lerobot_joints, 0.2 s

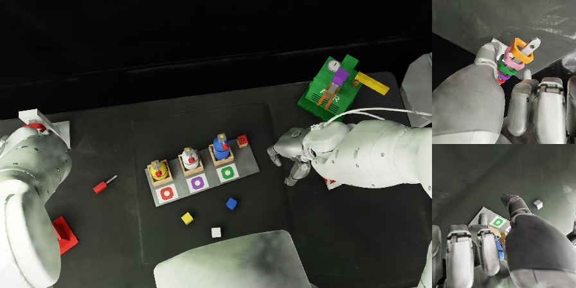R joints 139 -19 -83 108 -49 -14 1, 388 -186 100, -28 0 -96, -95 -14 28, 40, tips -55 -70 201, -52 -119 200, -27 -76 100, -7 -79 93, 14 -82 85. L joints 139 -7 -100 90 24 -17 -30, 497 389 159, -2 0 -100, 23 97 0, 59, tips -53 61 198, -51 131 199, -26 77 98, -6 78 94, 16 80 88. Camera 170 25 1028, 32 -6 -94, -18 -98 0
{"right_j1.pos": 139.2, "right_j2.pos": -19.1, "right_j3.pos": -83.2, "right_j4.pos": 107.7, "right_j5.pos": -48.9, "right_j6.pos": -14.0, "right_j7.pos": 1.4, "right_grip.pos": 42, "right_thumb_x.pos": -55.1, "right_thumb_y.pos": -69.8, "right_thumb_z.pos": 200.7, "right_index_x.pos": -51.6, "right_index_y.pos": -118.6, "right_index_z.pos": 199.9, "right_middle_x.pos": -27.4, "right_middle_y.pos": -76.0, "right_middle_z.pos": 99.8, "right_ring_x.pos": -7.0, "right_ring_y.pos": -78.7, "right_ring_z.pos": 92.6, "right_little_x.pos": 13.9, "right_little_y.pos": -82.0, "right_little_z.pos": 84.5, "left_j1.pos": 138.7, "left_j2.pos": -6.8, "left_j3.pos": -99.9, "left_j4.pos": 89.6, "left_j5.pos": 24.0, "left_j6.pos": -16.7, "left_j7.pos": -30.5, "left_grip.pos": 60, "left_thumb_x.pos": -52.9, "left_thumb_y.pos": 61.5, "left_thumb_z.pos": 198.2, "left_index_x.pos": -51.3, "left_index_y.pos": 130.8, "left_index_z.pos": 198.7, "left_middle_x.pos": -25.8, "left_middle_y.pos": 77.2, "left_middle_z.pos": 98.4, "left_ring_x.pos": -5.5, "left_ring_y.pos": 78.3, "left_ring_z.pos": 94.0, "left_little_x.pos": 15.9, "left_little_y.pos": 80.4, "left_little_z.pos": 88.2}

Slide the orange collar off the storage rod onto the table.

{"right_j1.pos": 139.2, "right_j2.pos": -19.1, "right_j3.pos": -83.2, "right_j4.pos": 107.7, "right_j5.pos": -48.9, "right_j6.pos": -14.0, "right_j7.pos": 1.4, "right_grip.pos": 45, "right_thumb_x.pos": -55.0, "right_thumb_y.pos": -70.2, "right_thumb_z.pos": 200.6, "right_index_x.pos": -51.3, "right_index_y.pos": -117.9, "right_index_z.pos": 199.7, "right_middle_x.pos": -27.4, "right_middle_y.pos": -76.1, "right_middle_z.pos": 99.8, "right_ring_x.pos": -7.0, "right_ring_y.pos": -78.7, "right_ring_z.pos": 92.6, "right_little_x.pos": 13.9, "right_little_y.pos": -81.9, "right_little_z.pos": 84.6, "left_j1.pos": 135.5, "left_j2.pos": -3.0, "left_j3.pos": -103.8, "left_j4.pos": 86.6, "left_j5.pos": 34.1, "left_j6.pos": -16.2, "left_j7.pos": -31.7, "left_grip.pos": 63, "left_thumb_x.pos": -52.8, "left_thumb_y.pos": 61.7, "left_thumb_z.pos": 198.2, "left_index_x.pos": -51.1, "left_index_y.pos": 130.5, "left_index_z.pos": 198.6, "left_middle_x.pos": -25.8, "left_middle_y.pos": 77.2, "left_middle_z.pos": 98.5, "left_ring_x.pos": -5.5, "left_ring_y.pos": 78.3, "left_ring_z.pos": 94.0, "left_little_x.pos": 15.9, "left_little_y.pos": 80.4, "left_little_z.pos": 88.2}
